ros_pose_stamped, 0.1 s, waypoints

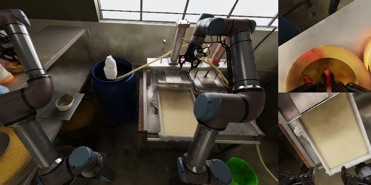R 529 -212 469, -28 13 -95, -42 -91 0, 55. L 450 884 494, 1 3 -100, -87 50 0, 9. Camera -128 57 934, 67 4 -74, 9 -100 2
right_pose: {position: {x: 0.5291, y: -0.2120, z: 0.4688}, orientation: {x: -0.964, y: 0.214, z: 0.154, w: 0.032}}
right_gripper: {position: 0.0549}
left_pose: {position: {x: 0.4500, y: 0.8842, z: 0.4939}, orientation: {x: -0.502, y: 0.865, z: 0.010, w: 0.013}}
left_gripper: {position: 0.0092}

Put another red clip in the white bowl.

right_pose: {position: {x: 0.5288, y: -0.2124, z: 0.4684}, orientation: {x: -0.964, y: 0.216, z: 0.152, w: 0.036}}
right_gripper: {position: 0.0552}
left_pose: {position: {x: 0.4537, y: 0.8805, z: 0.5366}, orientation: {x: -0.495, y: 0.863, z: 0.057, w: 0.083}}
left_gripper: {position: 0.0000}
